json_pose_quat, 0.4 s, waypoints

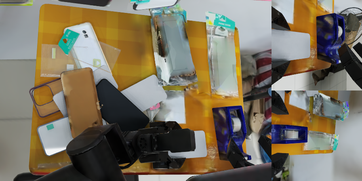R 192 -319 103, 76 5 -65, 6 -100 0, 84. L 187 -174 19, 1 -76 -64, -100 -1 0, 68. Camera 154 194 903, 19 -27 -94, -6 -96 27
{"right": {"position": [0.192, -0.319, 0.103], "rotation": [0.013, -0.907, -0.025, -0.419], "gripper": 0.084}, "left": {"position": [0.187, -0.174, 0.019], "rotation": [0.297, 0.645, -0.637, 0.299], "gripper": 0.068}}

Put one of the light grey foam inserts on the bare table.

{"right": {"position": [0.191, -0.319, 0.103], "rotation": [0.013, -0.907, -0.024, -0.420]}, "left": {"position": [0.187, -0.177, 0.014], "rotation": [0.297, 0.642, -0.640, 0.299], "gripper": 0.062}}
